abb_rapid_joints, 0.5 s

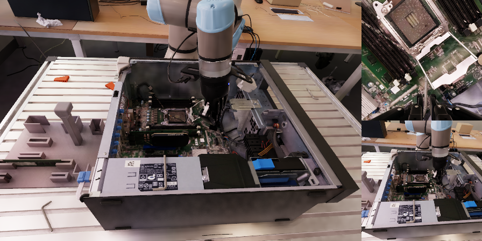R joints 71 -95 145 -143 -78 -70, 375 68 49, 13 17 -98, -78 62 0, 14. Camera 767 -94 484, -68 10 -73, 7 99 7
MoveAbsJ [71.0,-95.2,145.0,-143.5,-78.3,-70.1], vmax, fine, tool0;
g_MoveTo 13.7;

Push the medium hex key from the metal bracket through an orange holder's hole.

MoveAbsJ [71.2,-93.2,145.8,-146.2,-78.4,-69.9], vmax, fine, tool0;
g_MoveTo 13.0;
